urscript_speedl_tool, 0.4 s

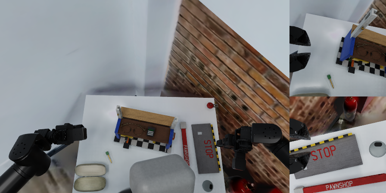R 426 1123 226, -6 100 6, -98 -7 21, 27. L -273 1012 267, 31 90 31, 8 30 -95, 14. Camera 1248, 2 91 41, 100 -2 0

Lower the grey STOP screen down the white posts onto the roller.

speedl(in_tool([0.012, -0.012, 0.066, 0.17, 0.05, -0.36]), a=5) # right
rq_move(180) # right
speedl(in_tool([-0.050, -0.029, 0.010, 0.20, 0.01, -0.03]), a=5) # left
rq_move(214) # left
